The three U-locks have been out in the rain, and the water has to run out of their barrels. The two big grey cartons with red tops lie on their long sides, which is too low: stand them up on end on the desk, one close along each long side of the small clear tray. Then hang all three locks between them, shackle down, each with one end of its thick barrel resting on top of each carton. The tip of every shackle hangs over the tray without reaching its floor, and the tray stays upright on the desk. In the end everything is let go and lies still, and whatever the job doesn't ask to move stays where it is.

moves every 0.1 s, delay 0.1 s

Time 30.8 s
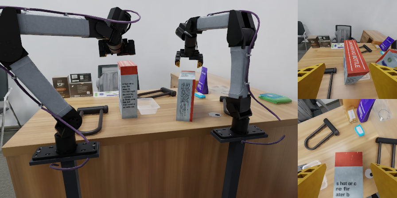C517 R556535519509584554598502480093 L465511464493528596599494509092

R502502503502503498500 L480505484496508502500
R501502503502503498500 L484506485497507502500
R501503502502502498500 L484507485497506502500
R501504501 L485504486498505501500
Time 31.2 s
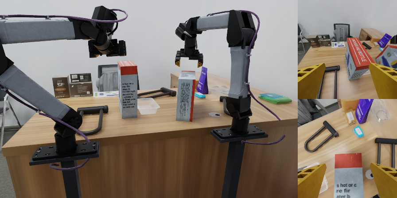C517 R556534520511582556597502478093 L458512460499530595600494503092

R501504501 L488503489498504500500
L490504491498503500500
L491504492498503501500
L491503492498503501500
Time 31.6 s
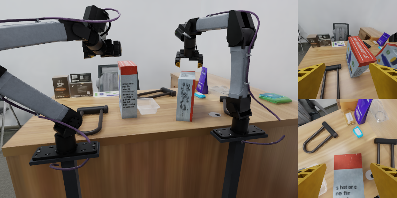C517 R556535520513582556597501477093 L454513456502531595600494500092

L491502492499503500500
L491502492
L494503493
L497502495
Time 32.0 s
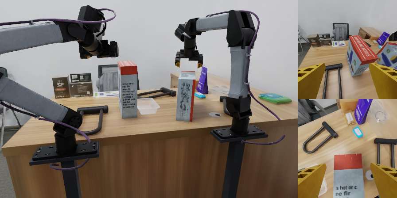C517 R556535520513582556597501477093 L451513455503531595600494498092

L498501497
L498501498
L498500498
L498500498
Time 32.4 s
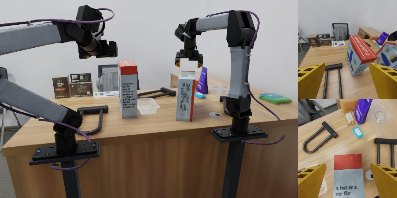C517 R556535520513582556597501477093 L451513454504530595600494498092

L498500498
L498500499
hold
hold
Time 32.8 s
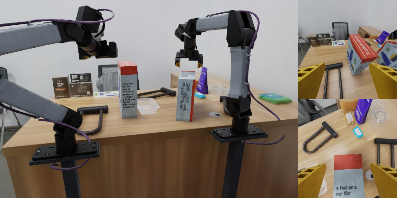C517 R556535520513582556597501477093 L451514454504532595600494498092

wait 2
R499506500
R499513501
R499520501
R499521502
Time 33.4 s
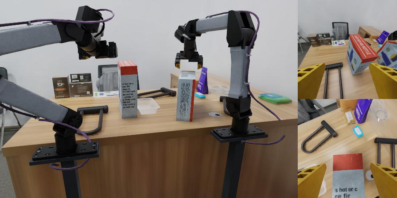C517 R556538520513582555597500477093 L451514454504532595600494498092

R498516504
R498508505
R498505505503500502500
R499505504
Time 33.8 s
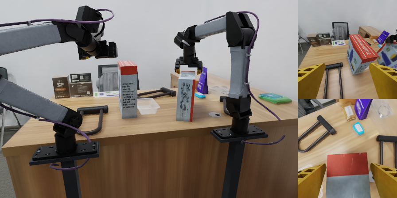C517 R556545520514583554597499477093 L451514454504532595600494498092

R500506503
R500505503
R500505503
R500505503
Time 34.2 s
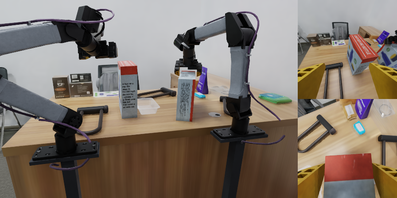C517 R556548521513583555597500477093 L451514454504532595600494498092

R501504503
R501501502
R500499502
hold
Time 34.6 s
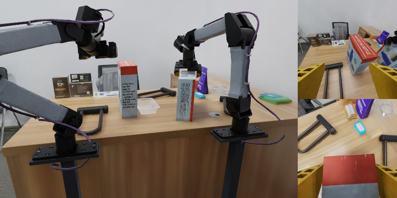C517 R556549521513582555597500477093 L451514454504532595600494498092

hold
hold
R501499500500500500495
R500500500500499500495
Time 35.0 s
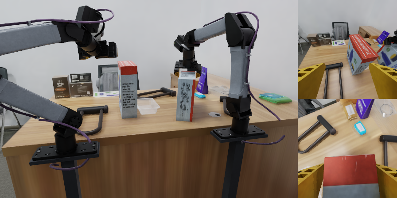C517 R556549521513582556597500477092 L451514454504532595600494498092

R500500500500499500494
R500500500500499500494
R500499500500500500494
R500499500500500500494
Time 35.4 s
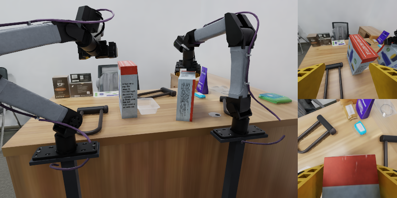C517 R556549521513582556597500477083 L451514454504532595600494498092

R500499500500500500494
R500499500500500500494
R500499500500500500494
R500499500500500500494
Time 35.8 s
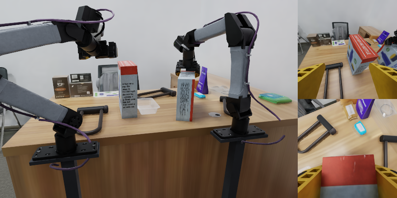C517 R556549521513582556597500477077 L451514454504532595600494498092

R500499500500500500494
R500499500500500500494
R500499500500500500507
hold
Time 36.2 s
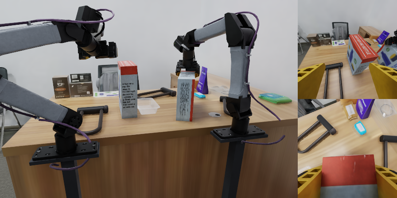C517 R556549521513582556597500477075 L451514454504532595600494498092

hold
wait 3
R499484493
R498469486
R497454480
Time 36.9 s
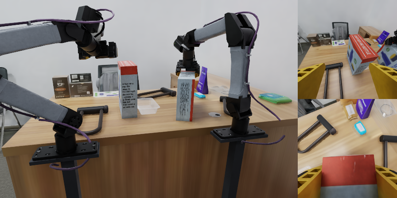C517 R556549521513582555597500477075 L451514454504532595600494498092

R496444476
R496439473503501501500
R499438470504502502508
R502438466504503501500
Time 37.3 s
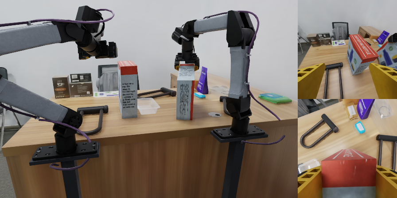C517 R552538516512584552598499480077 L451514454504532595600494498092

R504438464505504501500
R505440460505505501500
R506443457506505500500
R510457467506505500500
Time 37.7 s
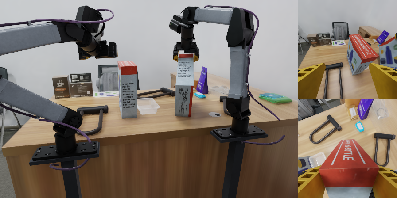C517 R549524506510585552598500482078 L451514454504532595600494498092

R513470479506506500500
R516479490506506500500
R515479495507505500500
R513479496507504500500
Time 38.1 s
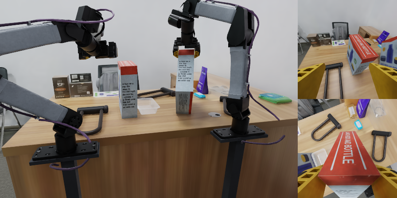C517 R548520501511586551598499480077 L451514454504532595600494498092

R513479496507504500500
R511480498507503500500
R507483500507502501500
R502489502505501501500
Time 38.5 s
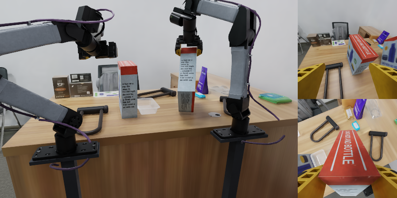C517 R551517499513584553598499478077 L451514454504532595600494498092

R498497503
R496501503
R495502503
R496502503
